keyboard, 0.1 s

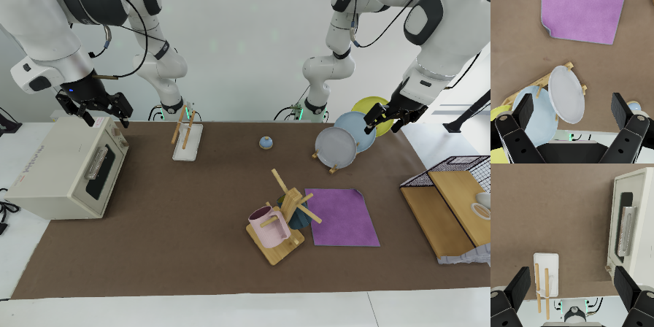R -357 412 421, -5 100 7, -100 -5 -1, 88. L 420 452 454, -3 100 4, -99 -3 -12, 87. Camera 792, 2 81 59, 100 -3 0

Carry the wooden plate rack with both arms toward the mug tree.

R> d12 f6 w3 e1 x40 L> d9 f2 w7 q2 j1 x39
